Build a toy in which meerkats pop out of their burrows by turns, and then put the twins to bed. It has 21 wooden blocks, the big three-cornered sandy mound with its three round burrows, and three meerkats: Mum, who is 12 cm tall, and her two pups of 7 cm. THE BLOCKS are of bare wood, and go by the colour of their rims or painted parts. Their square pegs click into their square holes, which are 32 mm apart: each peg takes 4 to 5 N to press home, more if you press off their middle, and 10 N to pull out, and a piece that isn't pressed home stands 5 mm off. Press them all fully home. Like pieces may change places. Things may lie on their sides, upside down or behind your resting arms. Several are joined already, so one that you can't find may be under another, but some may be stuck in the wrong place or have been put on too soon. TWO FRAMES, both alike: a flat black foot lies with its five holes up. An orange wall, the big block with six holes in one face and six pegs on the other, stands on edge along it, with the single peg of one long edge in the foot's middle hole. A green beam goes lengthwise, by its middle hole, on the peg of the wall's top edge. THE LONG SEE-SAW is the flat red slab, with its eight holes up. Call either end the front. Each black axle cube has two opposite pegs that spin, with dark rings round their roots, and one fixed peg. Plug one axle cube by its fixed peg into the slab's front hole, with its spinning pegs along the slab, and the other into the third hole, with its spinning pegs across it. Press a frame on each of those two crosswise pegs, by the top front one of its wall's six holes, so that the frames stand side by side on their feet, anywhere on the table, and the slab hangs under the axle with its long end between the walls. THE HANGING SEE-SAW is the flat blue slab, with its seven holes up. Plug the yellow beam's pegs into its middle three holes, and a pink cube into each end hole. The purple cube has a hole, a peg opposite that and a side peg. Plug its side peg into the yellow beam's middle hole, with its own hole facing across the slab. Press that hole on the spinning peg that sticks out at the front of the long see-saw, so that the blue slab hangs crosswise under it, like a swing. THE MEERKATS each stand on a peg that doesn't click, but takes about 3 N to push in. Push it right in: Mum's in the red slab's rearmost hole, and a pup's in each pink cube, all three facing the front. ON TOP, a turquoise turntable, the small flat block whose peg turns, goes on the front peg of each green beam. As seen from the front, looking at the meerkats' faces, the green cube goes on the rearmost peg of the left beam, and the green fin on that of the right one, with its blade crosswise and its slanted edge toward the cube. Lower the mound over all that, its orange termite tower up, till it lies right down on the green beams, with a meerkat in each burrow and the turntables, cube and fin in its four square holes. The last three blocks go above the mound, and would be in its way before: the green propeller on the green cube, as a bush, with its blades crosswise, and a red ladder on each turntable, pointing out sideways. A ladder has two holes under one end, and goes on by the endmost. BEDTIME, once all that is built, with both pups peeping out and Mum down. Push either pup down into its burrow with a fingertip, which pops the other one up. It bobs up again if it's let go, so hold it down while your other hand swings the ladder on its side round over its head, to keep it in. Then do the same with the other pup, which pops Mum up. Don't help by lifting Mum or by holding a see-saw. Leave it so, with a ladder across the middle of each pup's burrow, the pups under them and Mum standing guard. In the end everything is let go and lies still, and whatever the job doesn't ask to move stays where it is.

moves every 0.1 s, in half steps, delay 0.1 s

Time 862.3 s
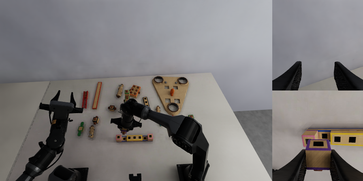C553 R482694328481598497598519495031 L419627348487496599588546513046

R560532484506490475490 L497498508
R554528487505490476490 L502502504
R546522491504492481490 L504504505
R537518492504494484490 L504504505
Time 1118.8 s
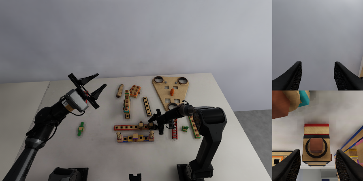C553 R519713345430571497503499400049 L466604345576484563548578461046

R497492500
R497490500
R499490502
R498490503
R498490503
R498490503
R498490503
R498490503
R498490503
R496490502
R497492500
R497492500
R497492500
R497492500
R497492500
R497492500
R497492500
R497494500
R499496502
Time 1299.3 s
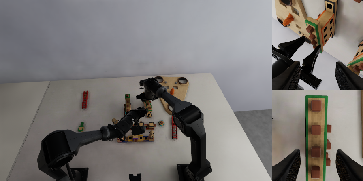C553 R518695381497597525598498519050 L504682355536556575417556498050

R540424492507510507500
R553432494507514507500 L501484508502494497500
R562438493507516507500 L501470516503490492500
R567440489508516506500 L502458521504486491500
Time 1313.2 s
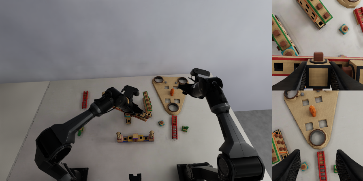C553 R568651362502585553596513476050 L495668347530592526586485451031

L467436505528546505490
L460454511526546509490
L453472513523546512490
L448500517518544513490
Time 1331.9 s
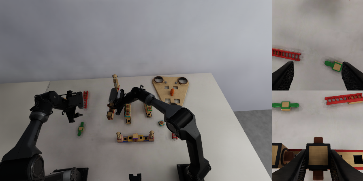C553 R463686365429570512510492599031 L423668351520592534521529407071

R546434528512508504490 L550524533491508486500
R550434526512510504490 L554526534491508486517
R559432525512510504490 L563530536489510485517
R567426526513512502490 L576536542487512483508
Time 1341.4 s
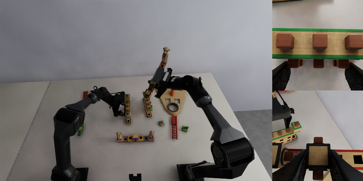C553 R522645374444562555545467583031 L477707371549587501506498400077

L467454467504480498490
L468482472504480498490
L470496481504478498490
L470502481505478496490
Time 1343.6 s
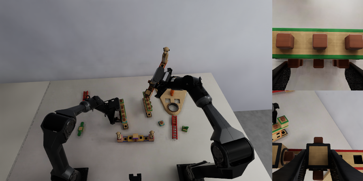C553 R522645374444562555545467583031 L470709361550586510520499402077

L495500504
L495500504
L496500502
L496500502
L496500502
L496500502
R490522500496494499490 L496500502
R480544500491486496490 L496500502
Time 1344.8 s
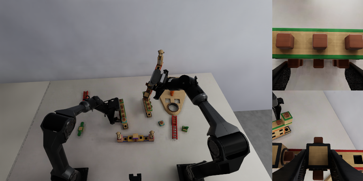C553 R519653375442566548536468588031 L470709361550586510521499402077

R456596476479468495490
R455594473479468495490
R456596466478468496490
R455596460477468498490
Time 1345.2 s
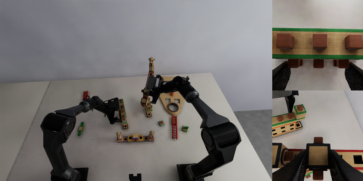C553 R514664374438570536524473593031 L470709361550586510521499402077

R456592458477468498490
R457592454477468501490
R457592450477466501490
R460588449478468504490
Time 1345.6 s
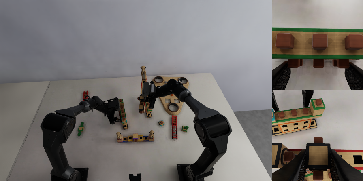C553 R508676371436574521509480598031 L469709361550586510521499402077

R459586444478468504490
R459586441477466505490
R462578440477468505490
R463570442478472506490
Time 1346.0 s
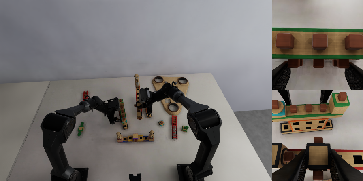C553 R503691366433574505493487599031 L469709361550586510521499402077

R467558447483478507490
R469548451483482507490
R473540456485486507490
R476534461485488507490
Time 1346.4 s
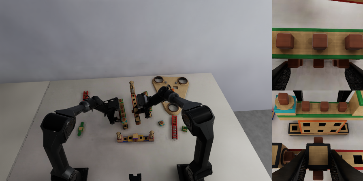C553 R498699362432573495484492598031 L469709361550586510521499402077

R483526466487490505490
R485522470488492503490
R484520471489494502490
R481520472490494503490
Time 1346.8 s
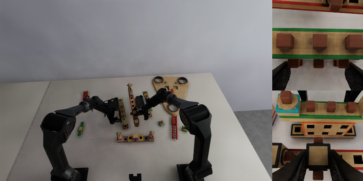C553 R496702361431572492482493598031 L469709361550586510521499402077

R480522473490496503490
R481522474490496503490
R485520472489496502490
R490516473489496502490
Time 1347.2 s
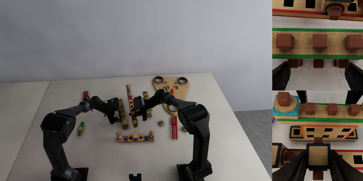C553 R494704360431572492481493598031 L469709361550586510521499402077

R494514474488496503490
R496512475488496503490
R496512475489496502490
R496512475489496502490
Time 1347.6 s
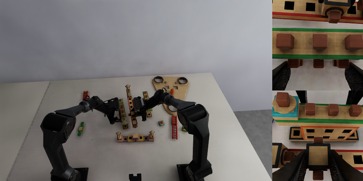C553 R493704360431572492481493598031 L469709361550586510521499402077

R496512475489496502490
R496510475489496502490
R496512475489496502490
R496512475489496502490
R496512475489496502490
R496512475489496502490
R496512475489496502490
R498508476490496503490
R497504480493496503490
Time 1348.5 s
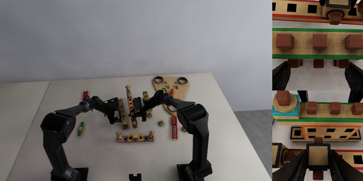C553 R493705359431572491481495598031 L469709361550586510521499402077

R498500486496496502490
R497498490
R499498492
R499498492
R499498492
R499498492
R499498492
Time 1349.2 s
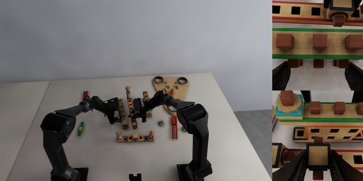C553 R493706358431572489481496598031 L469709361550586510521499402077

R499498492
R499500494
hold
hold
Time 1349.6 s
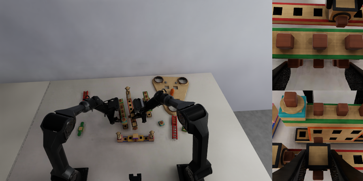C553 R493706357431571488480497598031 L469709361550586510521499402077

hold
R497500498501504496490
R495502496501508491490
R496502499501512488490
R498500506505516486490
R499496512508516486490
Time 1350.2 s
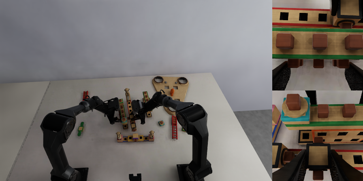C553 R492707355433573488482500598031 L469709361550586510521499402077

R499496512509518484490
R499496512509518484490
R501496513509518484490
R501494516510512490490
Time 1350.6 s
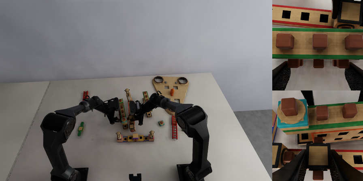C553 R491707354438579493489500599031 L469709361550586510521499402077

R503494517509508494490
R503492517510506497490
R503490517508506499490
R503490517508504499490
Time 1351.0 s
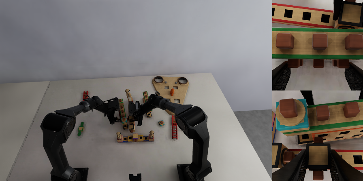C553 R491707354441580495492500600031 L469709361550586510521499402077

R503490517508504499490
R503490517508504499490
R503490517508504499490
R503490517508504499490
R503490517508504499490
R502492514507504500490
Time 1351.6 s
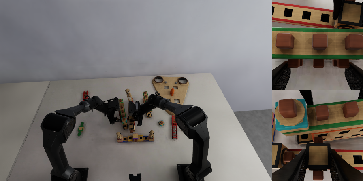C553 R491707354441581496492500600031 L469709361550586510521499402077

R502492511506502499490
R502492511506502499490
R502494511
R501492513504502501490
R502492511
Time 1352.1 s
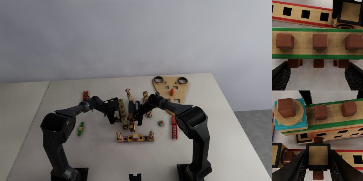C553 R491707354442581496493499600031 L469709361550586510521499402077

R502492511506502502490
R502492511506502502490
R502492511
R501492513
R501492513504504501490
R502494511
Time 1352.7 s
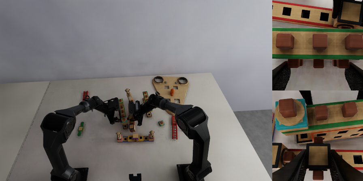C553 R491707354441581497492499600031 L469709361550586510521499402077

R500494510
R500494510
R501494513
R500492517
R500492517
R499492514
R500496510
R501498508
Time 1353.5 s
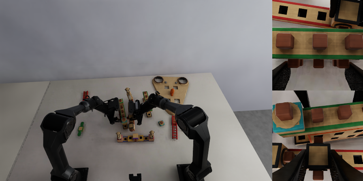C553 R490706355441581498493498600031 L469709361550586510521499402077

R501498508
R501498508
R501498508
R501498508
R503498507
R501500506
R502500504
R502500504
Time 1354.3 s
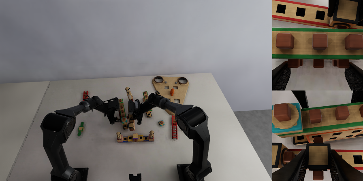C553 R490706356441581498493497600031 L469709361550586510521499402077

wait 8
R502504501
R502506501
R503506500
R503506500
R500504500
R501504498
R500504497
R501504498
hold
R500504497
R500504497
R500504497
R500504497
R500504497
hold
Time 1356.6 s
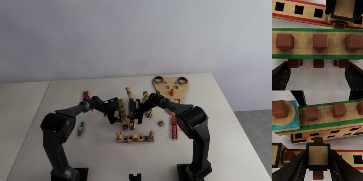C553 R491706357441581499494497600031 L469709361550586510521499402077

hold
hold
hold
hold
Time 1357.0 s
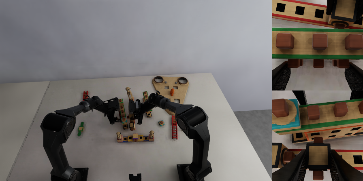C553 R491706356441581499493497600031 L469709361550586510521499402077

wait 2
R496500499
R492500497
R491498496 L502500501
R486496495 L502498501
R488496496 L503498500500498500490
R490496497 L504498501
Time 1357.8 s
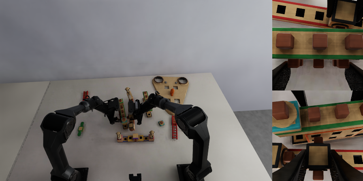C553 R490707356441581499494497600031 L469709361550586510521499402077

R493496500 L503498502
R494496501 L503498500
R494494498 L502498501
R494492495
R493490493 L502498504
R493488490499500502490 L502498504
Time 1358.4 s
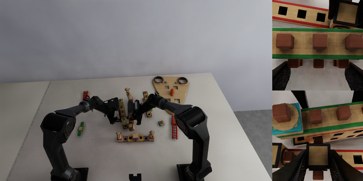C553 R490707356441581499494498600031 L469709361550586510522499402077

R492488487 L502498504502498501490
R492486484499496502490 L501500506
R490484483 L500500507
R488484482 L500500507
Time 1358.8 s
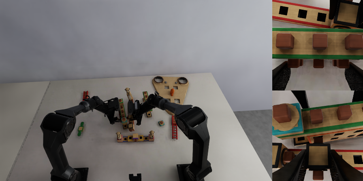C553 R490707355441581499495498600031 L469709361549586511522499402077

R487484483498496503490 L500500507
R486484485 L501498508
R486484485 L501498508
R486484485 L501498508
R486484485 L501498508
R486484485 L501498508
R488486486 L503498507
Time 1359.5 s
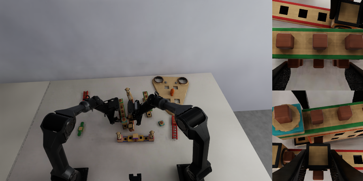C553 R490707355441581499495498600031 L469709361549587510522500402077

R489488487 L503500507
R492492487 L503500507
R492492487 L501500506
R492492487 L501500506
R492492487 L503500507
R492492487 L503500507
R492492487 L503500507
R492492487 L501500506
R494494488 L501500506
R494494488 L501500506
R494494488 L501500506
R494494488 L501500506
R494494488 L501500506
R495494489 L501500506
R495494489 L501500506
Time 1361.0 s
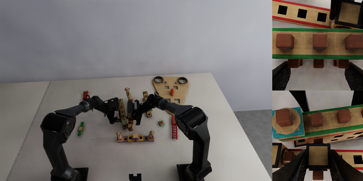C553 R489706355441581499495497600031 L469709361549587510521499402077

R496494492 L501500506
R496494492 L501500506
R496494492 L500500507
R496494492 L501500506
R496494492 L500500507
R496496492 L500500507
R497496493 L501500508
R496496495 L501500508503494500490
R496496495 L501500508503494500490
R496496495 L501500508
R496496495 L501500508
R496496495 L501500508
R496496495 L501500508
R496496495 L501500508
R496496495 L501500508
R493494490497492508490 L503500507
R488492486495486514490 L504498505501496498490
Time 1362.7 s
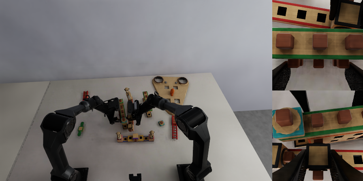C553 R489706355441581499495498600031 L469709361549587509521499402077

R488490486495488514490 L503498507
R487492491493488517490 L503500507
R487494493492486519490 L504500508503494500490
R487496498493484520490 L504498508503494500490
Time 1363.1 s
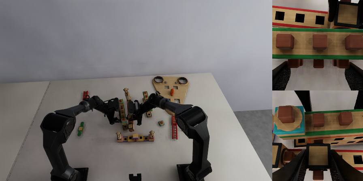C553 R489706354438578495489498599031 L469709360550586508520498402077

R487496501493486520490 L505498506502494497490
R488496499494488518490 L504498508502494497490
R488494499494490515490 L505498506
R491494496495494511490 L505498506
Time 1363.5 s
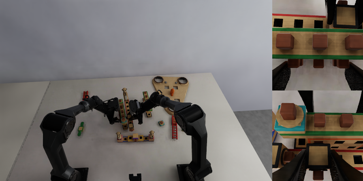C553 R488706355432573489481498598031 L469709360550586508521497402077

R492496494494496508490 L505498506
R493496493494500505490 L506498505
R493496493494500505490 L506500505
R495496494494500505490 L505500506
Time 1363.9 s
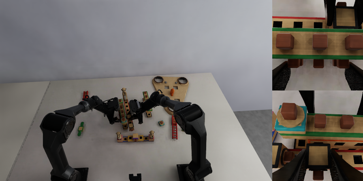C553 R487706355431571487478497598031 L469709360550586509521497402077

R495496494494500505490 L506498505
R495496494494500505490 L506500505
R495496494494500505490 L506500505
R495496494494500505490 L506500505
R495496494495500504490 L506500505
R495496494 L506500505
R496496495 L504500505
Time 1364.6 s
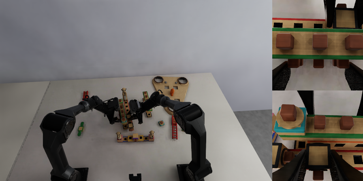C553 R487706355430570486479498598031 L469709360550586509522497402077

R496496495 L504500505
R496498495 L505500506
R496498495 L505500506
R496496495 L504500505
R496496495 L504500505
R496498495 L505500506
R496496495 L505500506
R496496495 L504500505
R495492494 L505498506
R493488493497498498490 L507498507
R483482486494498501490 L513494507502494497490
R471478479491498506490 L519490508502492494490
R468476477491496509490 L521490508502492494490
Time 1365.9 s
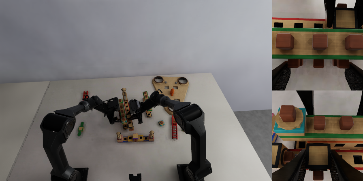C553 R487706355430570486479499598031 L469709360550586509522497402077

R464474474493496510490 L523488509501492491490
R465474473493496510490 L523488509501492491490
R467474474493496510490 L524490508502492494490
R476482478495496506490 L520494507502494497490
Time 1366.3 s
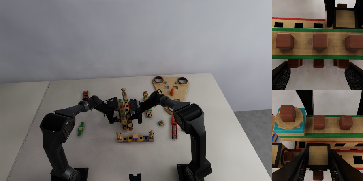C553 R487706355430570486480500598031 L469708361551586509522497402077

R483486483498496503490 L515496506
R486488485499496502490 L512498504503496500490
R491492489500496500490 L509500504
R494494491 L506500505503498502490
R499496494502496497490 L505502504
R502500497 L502504504503500502490
R504500501504498495490 L499504504505500504490
L499504504
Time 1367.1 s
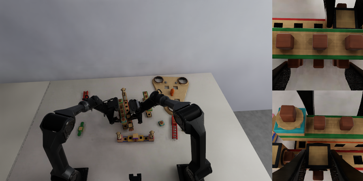C553 R487706355431571485479499598031 L469709360551586509522497402077

L499504504
L499504504
L499504504
L499504504
